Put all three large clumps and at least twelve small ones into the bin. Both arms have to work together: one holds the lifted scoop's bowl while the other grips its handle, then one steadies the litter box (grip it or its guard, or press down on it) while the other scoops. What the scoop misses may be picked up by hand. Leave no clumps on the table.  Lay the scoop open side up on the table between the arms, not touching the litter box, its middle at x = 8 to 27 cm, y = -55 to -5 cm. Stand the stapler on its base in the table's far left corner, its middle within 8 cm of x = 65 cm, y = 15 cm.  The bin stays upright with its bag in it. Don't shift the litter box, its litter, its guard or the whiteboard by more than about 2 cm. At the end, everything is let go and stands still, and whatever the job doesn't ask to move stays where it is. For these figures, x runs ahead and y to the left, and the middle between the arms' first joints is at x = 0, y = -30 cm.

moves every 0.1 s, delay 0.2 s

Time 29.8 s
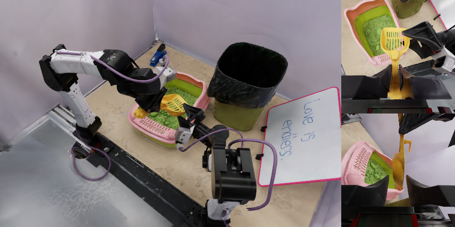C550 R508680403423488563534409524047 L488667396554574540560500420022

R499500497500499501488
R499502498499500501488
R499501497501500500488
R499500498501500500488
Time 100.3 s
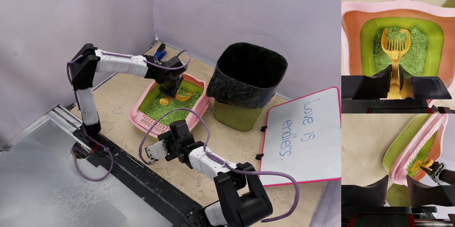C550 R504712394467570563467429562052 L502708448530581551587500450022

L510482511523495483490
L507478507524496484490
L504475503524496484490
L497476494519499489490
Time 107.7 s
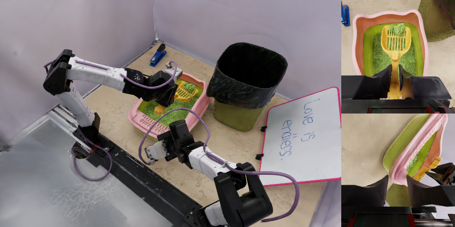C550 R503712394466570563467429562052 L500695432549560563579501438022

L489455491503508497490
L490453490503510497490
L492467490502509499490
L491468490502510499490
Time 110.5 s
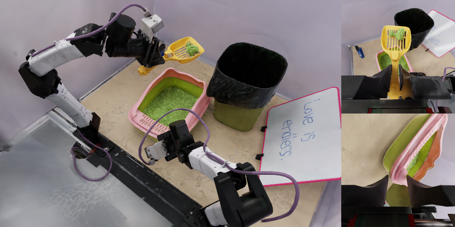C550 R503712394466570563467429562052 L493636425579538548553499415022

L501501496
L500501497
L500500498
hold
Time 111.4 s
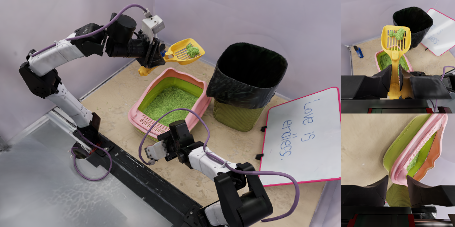C550 R503712394466570563467429562052 L493636424579539547551499414022

hold
hold
hold
hold
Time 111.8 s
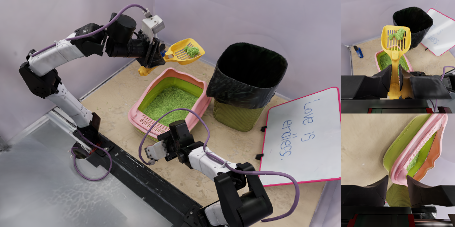C550 R503712394466570563467429562052 L493636424579539547551499414022

R500500500499500500527 L511497501500504498490
R500500500499500500527 L522494502499507495490
R501501499499500500521 L535493508499510494490
R503509493495500498500 L545492514500511493490
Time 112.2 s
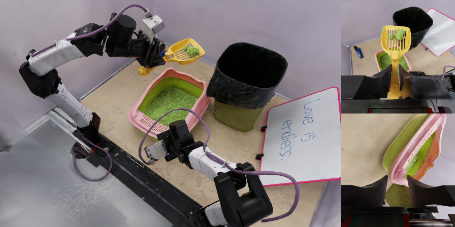C550 R503711395465568565468427560067 L494636424580539546550499413022

R503509493495500498500 L549490517501512493490
R503509493495500498500 L549490518502512493490
R503509493495500498500 L548488519503512492490
R503509493495500498500 L547488520503511492490
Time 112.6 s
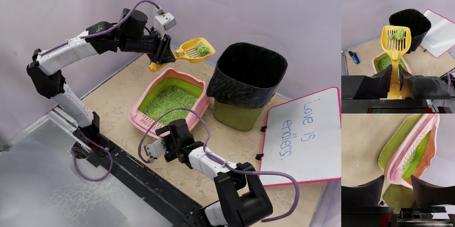C550 R502710396465566566469425558079 L504637430583539540544497410022

R503508494495500498500 L536488514503509493490
R502506495497500499500 L536488515503509493490
R501503497 L537489517503509494490
R500502499 L542488523503509494490
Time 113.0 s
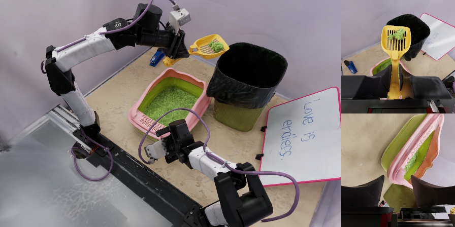C550 R503711395466569564467428561079 L516638437586538534537497407022

L534492518502507495490
L534496517502508496490
L533496517502508496490
L539492523503508495490
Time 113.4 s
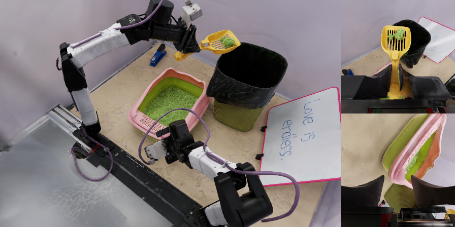C550 R503712394466570563467428561079 L527638443589536529532498405022

L530495518502506496490
L530504516505506501490
L531507515508507504490
L524503511507506503490
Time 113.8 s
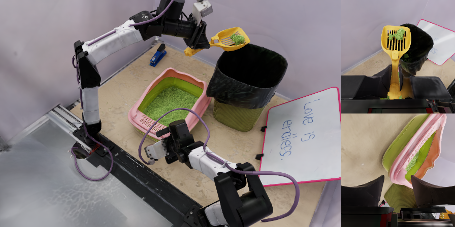C550 R503712394466570563467428562079 L536638450590535525527499404022

L521514507510506508490
L515523501513506512490
R501498497 L516516499514507510490
R503495495 L515513498513506508490
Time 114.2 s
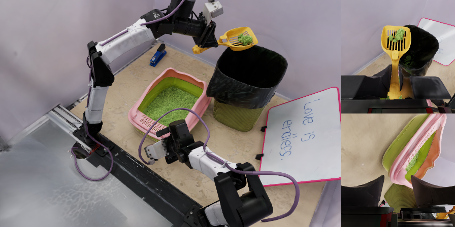C550 R503712394466570563467428562079 L545639453590536523522507403022

R507487487 L510509497530513511490
R511482479 L504506499548519514490
R516481473498503501500 L501503500564525517490
R520485471496506502500 L500501501573529519490
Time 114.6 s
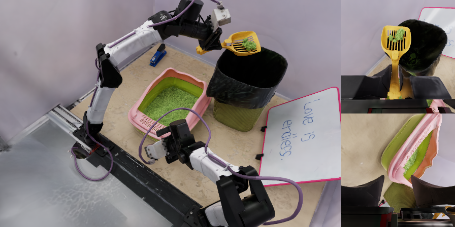C550 R504708393465568565468426560079 L549642453589539522512527404022

R524494472495512504500 L498487502578531516490
R527501475494518507500 L497474503581533513490
R530506477495522509500 L496468502581534512490
R532510478495525510500 L498468501582535511490
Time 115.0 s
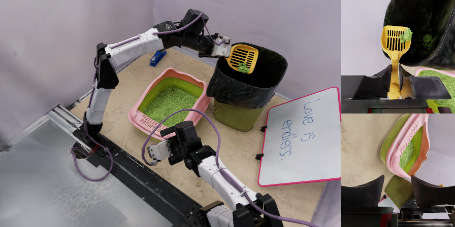C550 R507699387464563569476423558079 L549651452586547521473575440022

R533510479495527511500 L499471500561526507490
R533507480496528512500 L500477499539516503490
R533506481497528512500 L500478499500499493490
R533507480497528512500 L498483499468485486490
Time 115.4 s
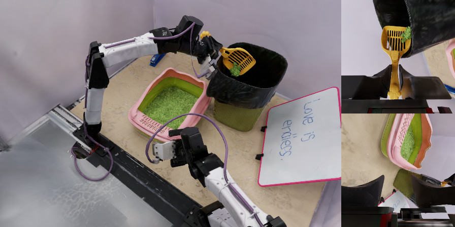C550 R514697381471559575498421561079 L549648453587545522453588508022

R533507480497528512500 L497485499445475481490
R533507480496529512500 L498491499431470479490
R533508480496529512500 L499508499423469481490
R533508480496529512500 L500523498417469484490
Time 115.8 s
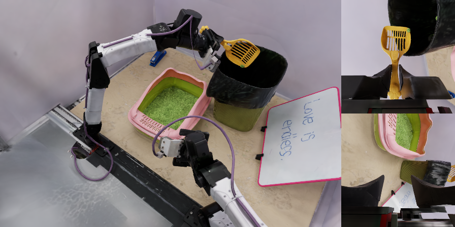C550 R521694377482554582524422557079 L549639453590537523465593486022

R533505480497529512500 L500527497415469484490
R534503480498529512500 L498523498414469484490
R534500480499530512500 L496514498433477486490
R534497480500530512500 L496505496453486488490
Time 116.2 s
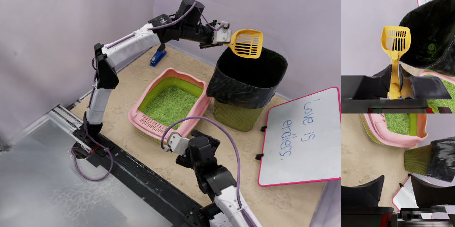C550 R529694371494552585548427548079 L550639453590536524495563423022

R533494481500529512500 L492497495467491488490
R534491481501529513500 L487489496473493487490
R534490481501529513500 L480485491477492487490
R532491480501529513500 L475474485482490486490
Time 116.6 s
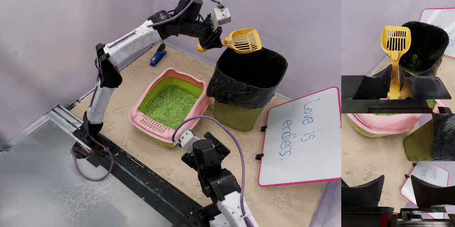C550 R536694366509553584568435534079 L549641454590537523516522404022

R528492481501526511500 L477472469488492488490
R525493482501524510500 L482475460492492491490
R522494484500521508500 L489485456494494495490
R522494485500520508500 L492495456495495498490
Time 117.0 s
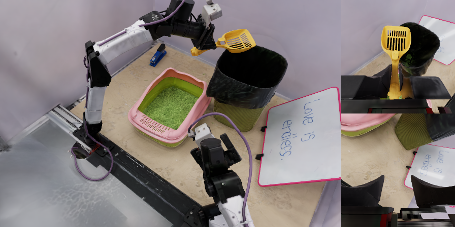C550 R544691362523553581583445513079 L542639450590536525525506403022

R521493485500519507500 L491502461496494500490
R520494485500518508500 L489505461497493502490
R513496489500512506500 L489502472497494501490
R511496490500511506500 L487500471498494501490
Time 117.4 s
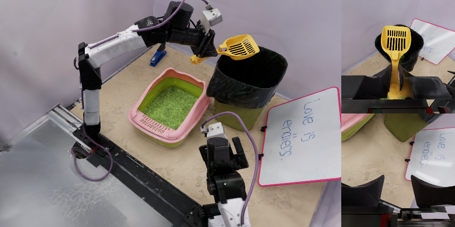C550 R550690358534555577588453495079 L541637434590535525525503403022

R511496490500511507500 L486502471497494502490
R513494489500513508500 L485505464497494503490
R511494491500511506500 L487505470497495503490
R509496492499510506500 L486503469497495502490
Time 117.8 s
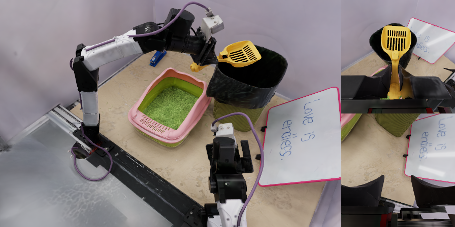C550 R555689355540556572589459482079 L540636423590536527527503404022

R509498491499510507500 L486501471498494502490
R513497489499513508500 L486498465498494501490
R510497491499510507500 L487496471498496500490
R509496492499510508500 L490495471497496498490
